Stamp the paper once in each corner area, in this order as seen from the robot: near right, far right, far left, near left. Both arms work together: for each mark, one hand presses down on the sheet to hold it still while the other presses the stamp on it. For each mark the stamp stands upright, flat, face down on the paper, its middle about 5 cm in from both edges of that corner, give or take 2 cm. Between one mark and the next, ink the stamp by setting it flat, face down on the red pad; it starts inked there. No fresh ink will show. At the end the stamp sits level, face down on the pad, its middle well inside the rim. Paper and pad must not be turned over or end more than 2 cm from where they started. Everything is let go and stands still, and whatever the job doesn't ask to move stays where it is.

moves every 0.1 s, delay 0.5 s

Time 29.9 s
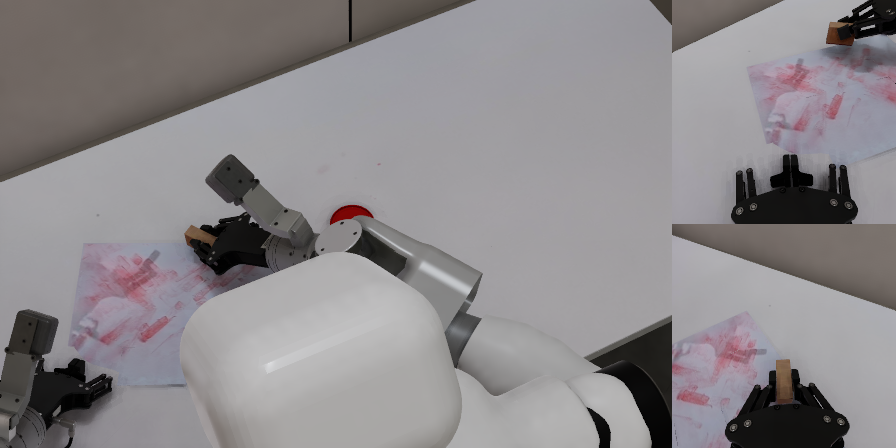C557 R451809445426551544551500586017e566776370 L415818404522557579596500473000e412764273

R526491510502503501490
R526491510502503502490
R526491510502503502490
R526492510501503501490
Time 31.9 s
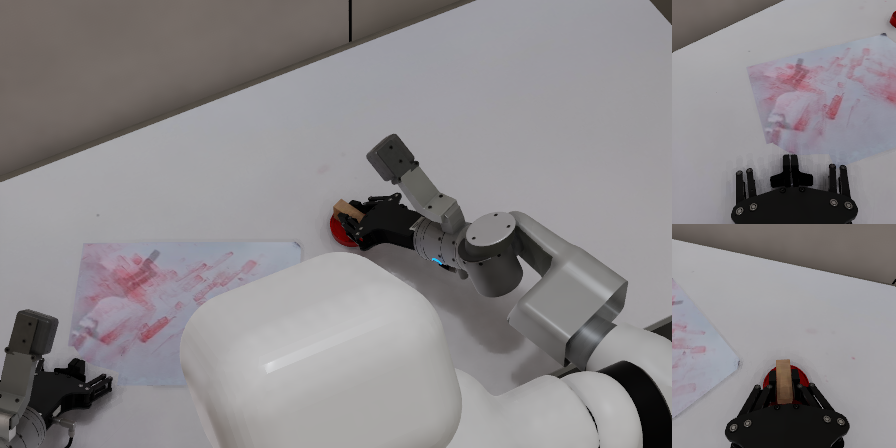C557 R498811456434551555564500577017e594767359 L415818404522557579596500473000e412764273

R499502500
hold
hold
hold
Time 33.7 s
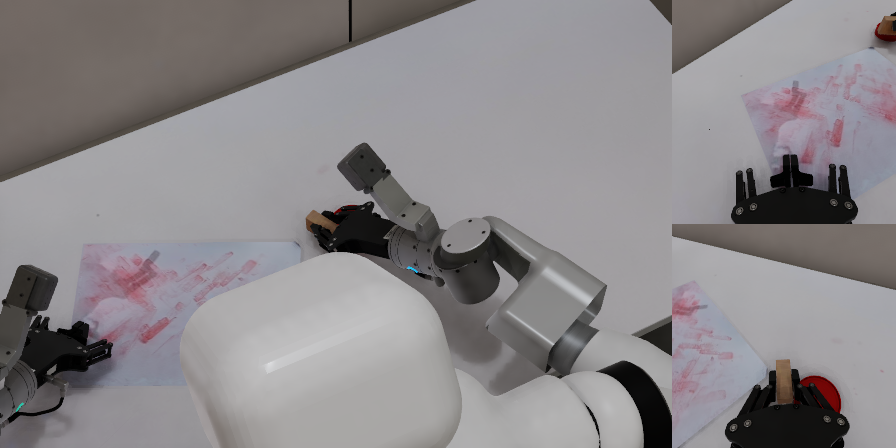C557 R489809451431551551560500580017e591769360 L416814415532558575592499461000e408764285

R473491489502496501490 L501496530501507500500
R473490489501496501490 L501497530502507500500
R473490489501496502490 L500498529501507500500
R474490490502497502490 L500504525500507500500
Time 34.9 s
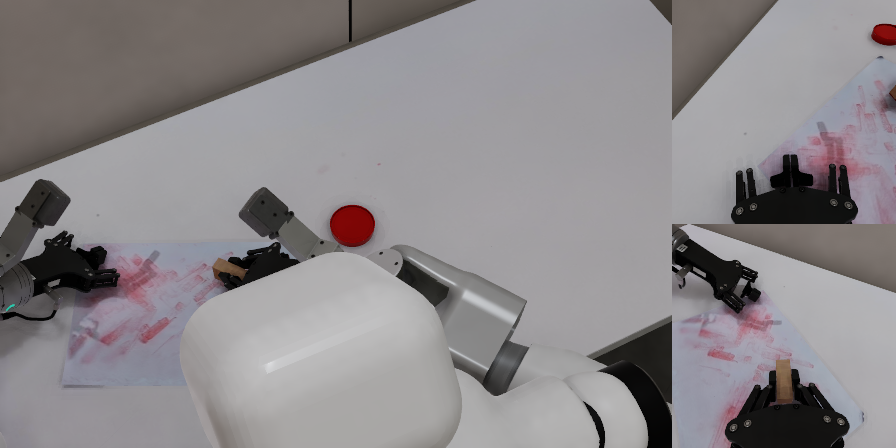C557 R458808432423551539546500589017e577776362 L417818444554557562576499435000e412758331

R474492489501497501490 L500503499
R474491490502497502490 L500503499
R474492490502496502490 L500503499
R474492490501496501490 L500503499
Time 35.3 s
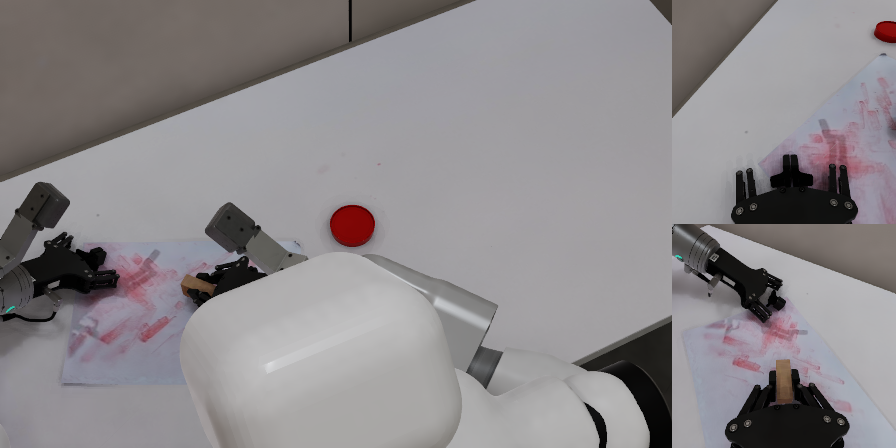C557 R450808426422551535541500591017e572777363 L417819445554557562576500435000e413757333

R474491490501497502490 L500503499
R474491489502497502490 L500503499
R474492490502497501490 L500503499
R474494490501497501490 L500503499
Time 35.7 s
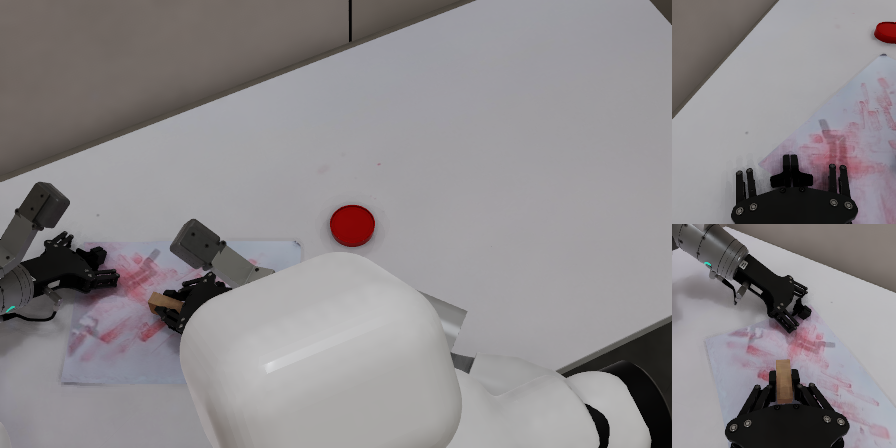C557 R439809419420551531536500593017e564779364 L417819445554556563576500435000e413757333

R477497492501497502490 L500503499
R485497496501498502490 L500503498
R490499500502498501490 L500503498
R491501501 L500503499
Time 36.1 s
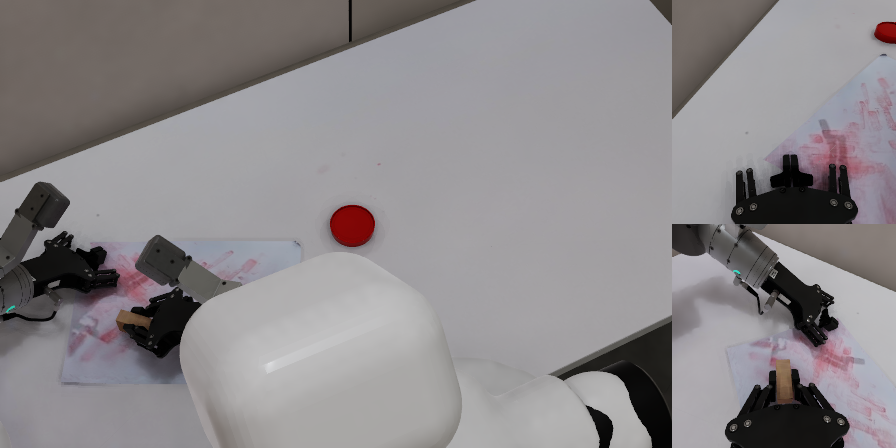C557 R429809413418551527531500595017e558780365 L417819445554556563576500435000e413757333

R492503501501499502490 L500503499
R493501501 L500503498
R495498503 L500503498
R496497503 L500503498
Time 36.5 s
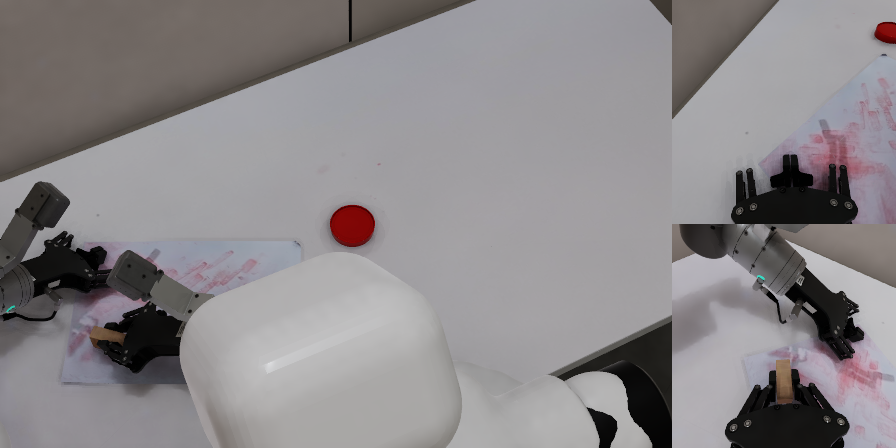C557 R422810409417551523527501596017e552780365 L417819445554556563576500435000e413757333

R497500503 L500503498
R498502503 L500503498
R500504503 L500503499
R501504503 L500503499
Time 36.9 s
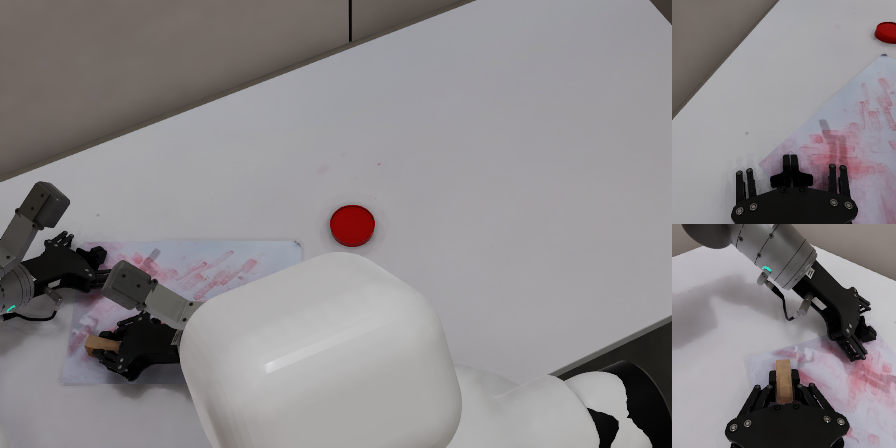C557 R420814408417551522526501597017e551780366 L417819445554556563576500435000e413757333

R501503503 L500503498
R501503502 L500503498
R502502502 L500503498
R502502502 L500503498
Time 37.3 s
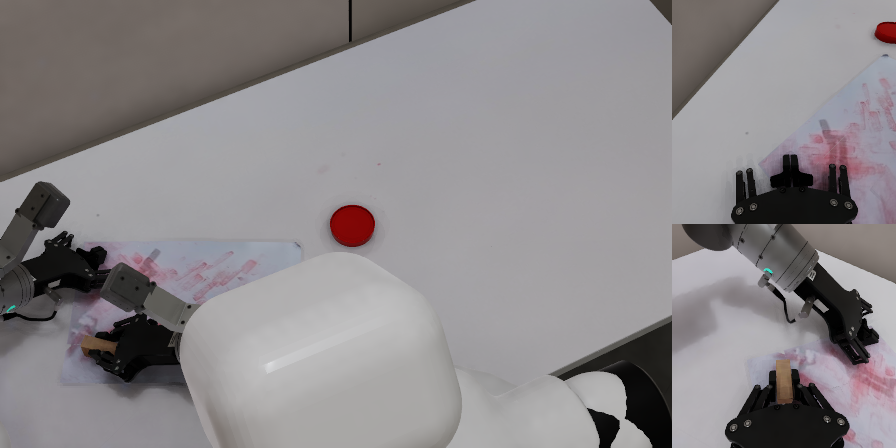C557 R419814408416549522526500597017e550780365 L417819445554556563576500435000e413757333

R502502502 L500503498
R502502502 L500503498
R502502502 L500503498
R502502502 L500503498
R502502502 L500503498
R502502502 L500503498
R502502502 L500503498
R502502502 L500503498
R502494502 L500503498
R502486502 L500503498
R507479507 L500497498
R510473512501503501490 L500491498
R516477516502504502490 L499481499
R520483516501504502490 L498471500
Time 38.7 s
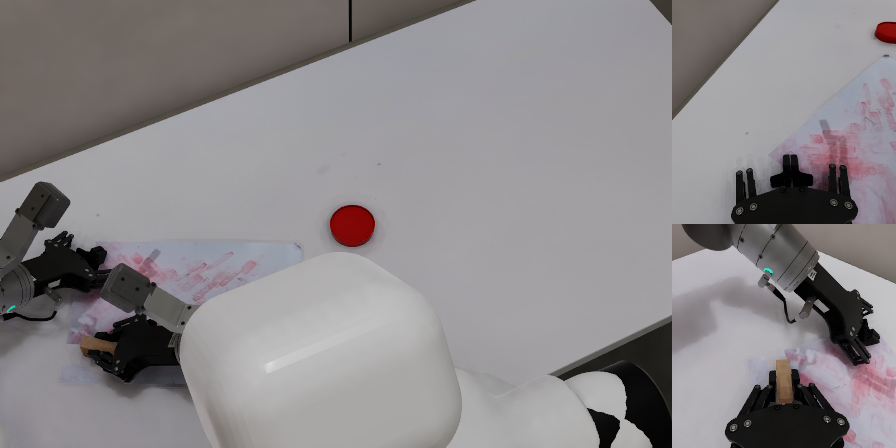C557 R419815408416549522526500597017e550780365 L417819445554556563576500435000e413757333

R524491519501504501490 L496466499
R522491519501504502490 L494467497
R523492519501504502490 L491470493
R523491518501504502490 L489471491
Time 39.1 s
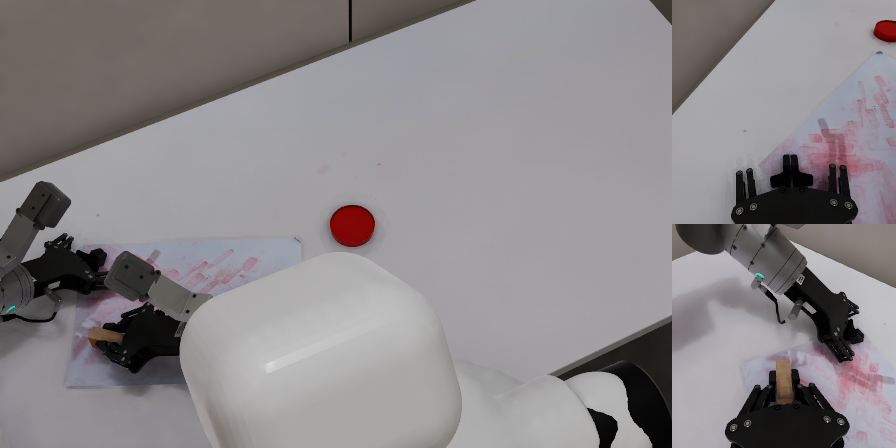C557 R423810409417551524527500596017e553780366 L417818444553558561576499435000e412757331

R522491519501504502490 L492481495
R522492518502504502490 L497489501
R523492519502505501490 L501493502
R523492518501505501490 L501493502
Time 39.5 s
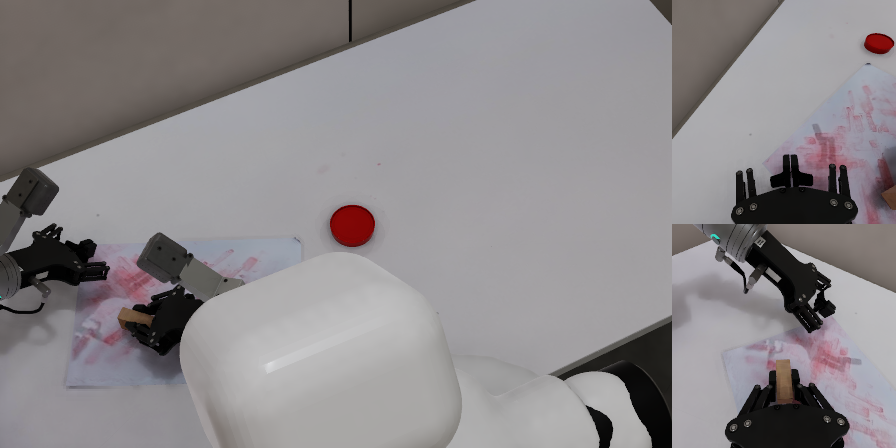C557 R432809415419551528532500595017e560779365 L416808442553558561576499435000e408757326

R523491519501504502490 L501493503
R524492519501504502490 L500493503
R524492519502504501490 L499494502
R522491518502504501490 L500496501
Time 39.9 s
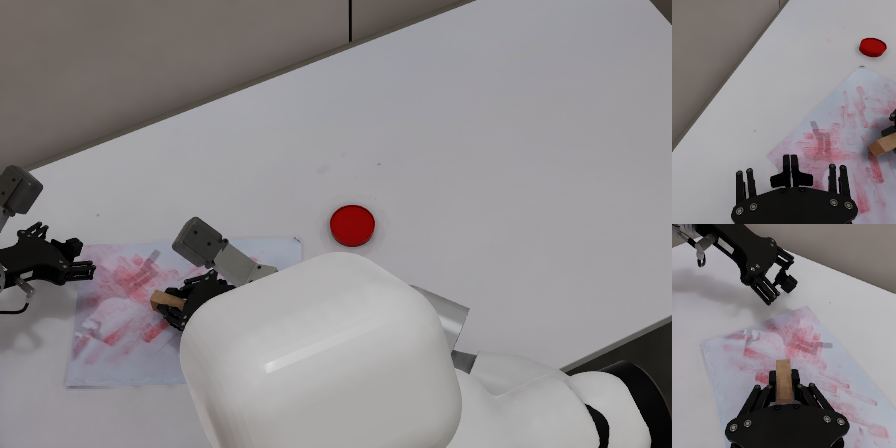C557 R440808421420551531536500593017e566778365 L413804440553558561576499435000e405756323

R522491518501504502490 L500497501
R523491518501504502490
R524492519502504501490 Le496496499
R523491519502504501490 Le496496499
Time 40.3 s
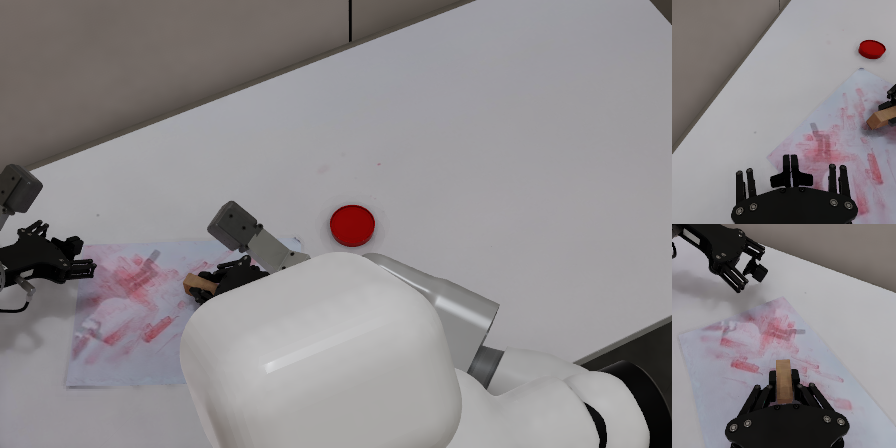C557 R452809428422551536542500591017e573777363 L413803440554558562576499435000e405756323

R523492518502504502490 L499503499
R522491518502504502490
R523492518501504501490
R523491519502504501490
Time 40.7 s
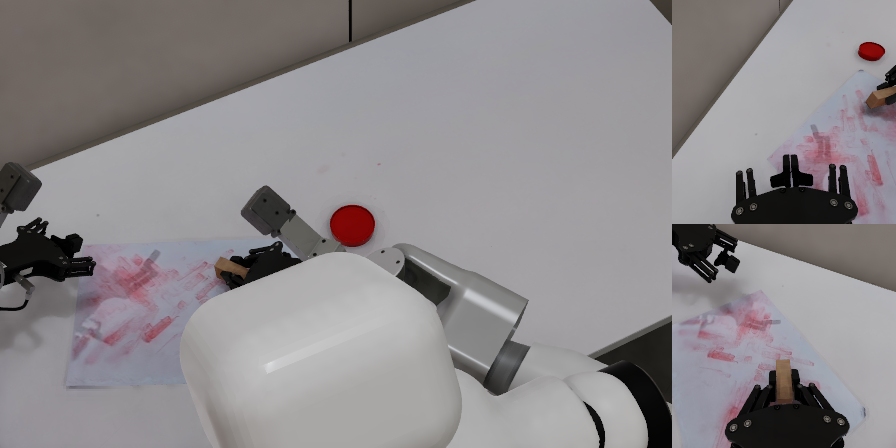C557 R461809434424551540547500588017e578775362 L413802440554557562576499435000e405756323

R523491519502504501490
R523492518502504502490
R524492519502504502490
R524494518501504501490
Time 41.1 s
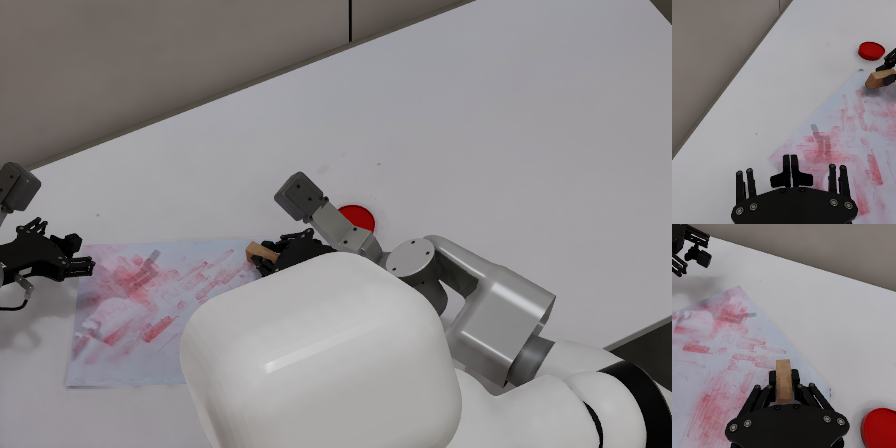C557 R470809439426551544551500586017e583773361 L413802440554557562576500435000e404755323

R524492519502504501490
R523492519502504501490
R524493519502504500490
R522493517502504501490
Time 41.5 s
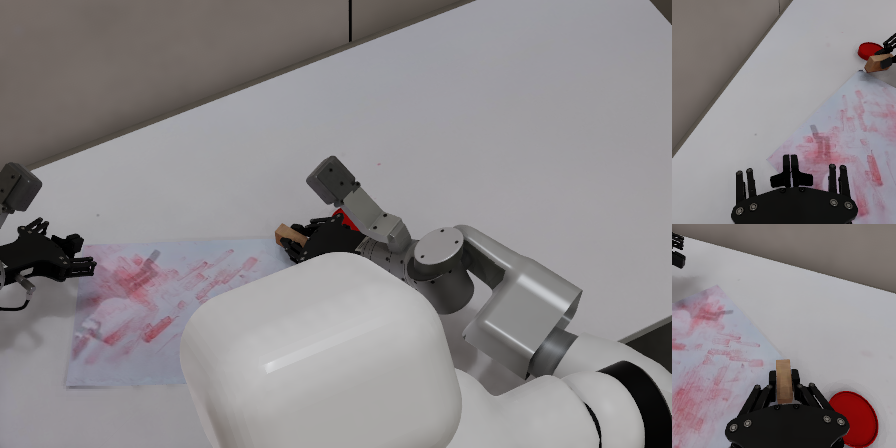C557 R479808445428550548555500583017e587771360 L413802440554557562576500435000e404755323

R514493512502503501490
R510497509
R510498508501502501490
R511499508
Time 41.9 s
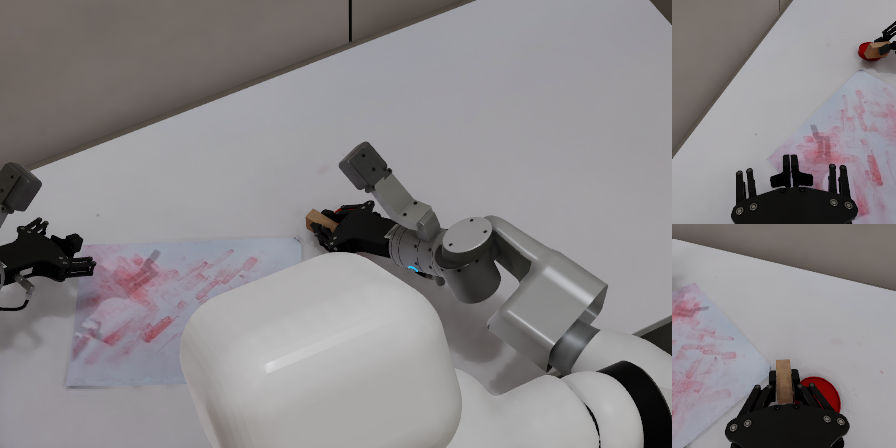C557 R490808452431551552560500580017e592768359 L413802440554557562576500435000e404755323

R508497507502502501490
R505495506
R501496504
R500498503
